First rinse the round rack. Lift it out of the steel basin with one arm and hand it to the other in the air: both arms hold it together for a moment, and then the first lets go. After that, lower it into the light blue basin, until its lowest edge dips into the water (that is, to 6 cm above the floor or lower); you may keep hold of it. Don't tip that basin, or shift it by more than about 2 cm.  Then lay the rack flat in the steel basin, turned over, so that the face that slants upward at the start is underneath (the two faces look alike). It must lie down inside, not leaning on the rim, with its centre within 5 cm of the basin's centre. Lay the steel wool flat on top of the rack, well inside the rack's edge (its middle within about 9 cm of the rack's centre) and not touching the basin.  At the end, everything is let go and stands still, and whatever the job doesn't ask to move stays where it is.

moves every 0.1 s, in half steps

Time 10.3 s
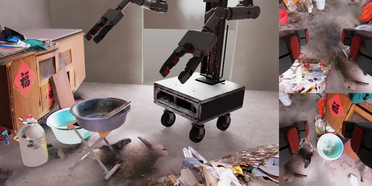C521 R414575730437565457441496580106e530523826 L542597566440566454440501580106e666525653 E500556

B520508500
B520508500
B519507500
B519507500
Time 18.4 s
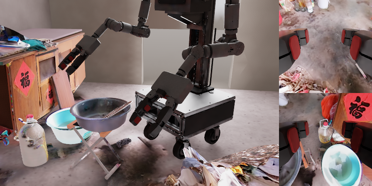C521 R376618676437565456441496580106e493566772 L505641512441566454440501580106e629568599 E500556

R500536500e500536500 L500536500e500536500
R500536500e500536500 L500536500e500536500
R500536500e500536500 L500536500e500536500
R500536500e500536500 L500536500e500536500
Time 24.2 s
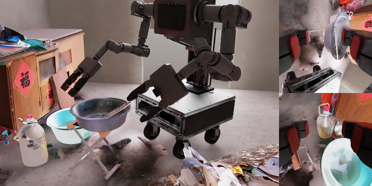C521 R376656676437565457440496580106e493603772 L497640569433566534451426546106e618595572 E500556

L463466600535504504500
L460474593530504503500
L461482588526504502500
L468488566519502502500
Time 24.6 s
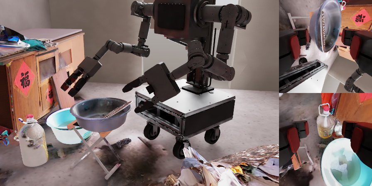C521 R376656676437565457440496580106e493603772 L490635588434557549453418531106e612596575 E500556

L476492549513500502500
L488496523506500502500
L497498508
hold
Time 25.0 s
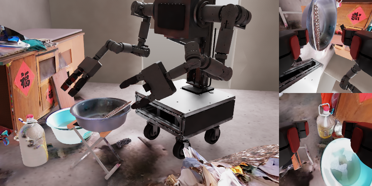C521 R376656676437565457441496580106e493603772 L487633593433553552455415527106e610597578 E500556

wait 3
L498520506500500500460
L496538515501498498460
L498552519501498498511
L495558526500498500491
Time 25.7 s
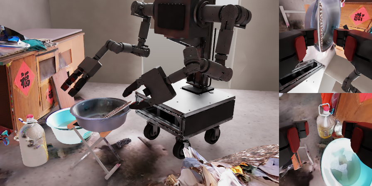C521 R376656676437565457440496580106e493603772 L487641596432553551453416527053e612598582 E500556

L491556526
L489552524500498500517
L483540522500498500494
L478534523500500500510
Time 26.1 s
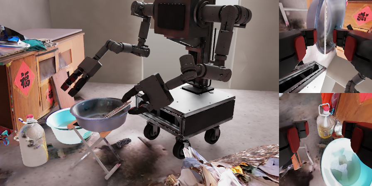C521 R376656676437565457440496580106e493603772 L484651601432553550453416526061e612600587 E500556

L474530521
L476528519
L486514509500500500478
L495504504500500500460
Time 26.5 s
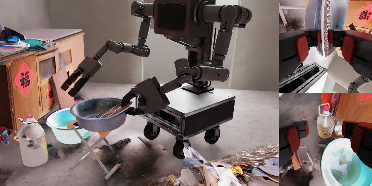C521 R376656676437565457441496580106e493603772 L480656605432553551453416526021e610601589 E500556

L499502502500500500478
L497502500499500502484
L493502502
L490504507
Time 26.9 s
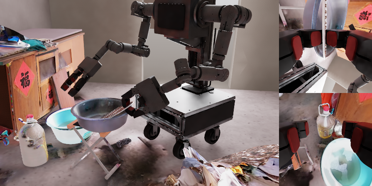C521 R376656676437565457441496580106e493603772 L479656605432553550453416526002e610601589 E500556

L488504509
L487504508e499498492
L492502504e501500488
hold
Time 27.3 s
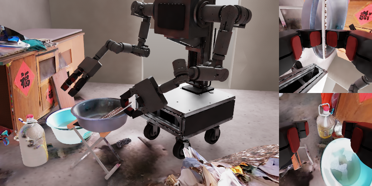C521 R376656676437565457441496580106e493603772 L477657606432554550453416527002e609600589 E500556

hold
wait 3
R510496497496500495500 L500494500
R518490496494502488500 L500486500
R531482496490502480500e457490520 L500478500
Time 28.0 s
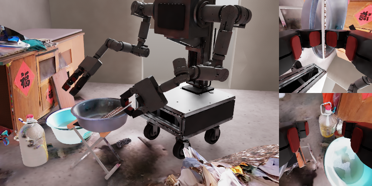C521 R380654675441567455441503581106e491603772 L478655606432554550453416526002e609600589 E500556

R539474494486502475500e444486531 L500474500
R545472494487502470500 L500468500
R549468492484504468500 L500462500
R554466488482504467500e454484515 L500458500
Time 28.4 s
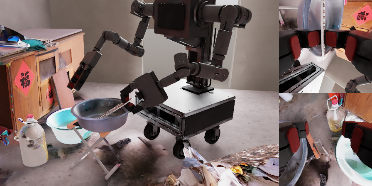C521 R389648673455573448446524581106e482600774 L478648606432554550453416526002e609600588 E500556

R553468490482504467500e453482520 L500456500
R550468493484504468500 L501456498501498498499
R552468491484502468500 L503456500503498500499
R553466490482502467500 L504458501504498501499e506500489
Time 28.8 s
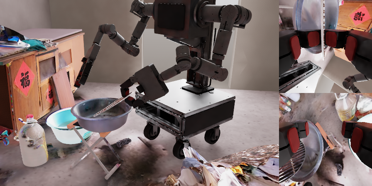C521 R400641672472575440457546578106e475597776 L478639606432553550452416524002e608600587 E500556

R552466491482504467500 L504456501507496500499
R552468491484504468500 L508460499512492501499
R552466491484504468500 L511462498514490501499
R553466490482504467500 L513472500514490501499
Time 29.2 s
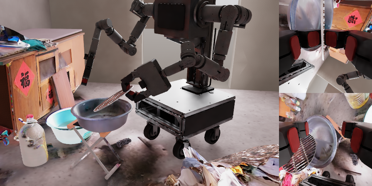C521 R411633670487572432472564572106e472596775 L479630605428549550452414515002e610600587 E500556

R553468490482504467500 L513480502514490501499
R552468491482502467500 L514486501516490502499
R552466491482502467500 L514486501516490502499
R553466490484504468500 L513488500516490502499
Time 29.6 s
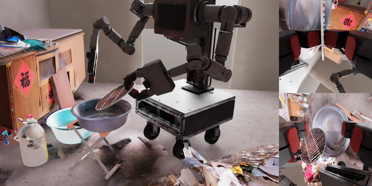C521 R421626668501564423491577564106e471596774 L483627605425543550452413502002e615602592 E500556

R553468490484504468500 L512488501516490502499
R552468491482504467500 L513488500517488500499
R552468491482504467500 L513488500516488499499
R554468491482502467500 L513488500514490501499
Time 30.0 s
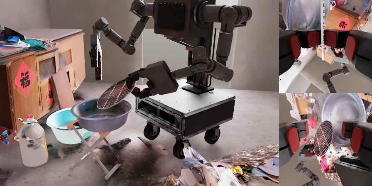C521 R432619666512552415512584553106e474598774 L485624605420537548452413487002e619604598 E500556

R553468490482502467500 L512488501514490501499
R552468491482504467500 L512488501514492501499
R554468491484504468500 L510490500513492502499e528504513
R550470493486504469500 L507492500510492503499e527504510
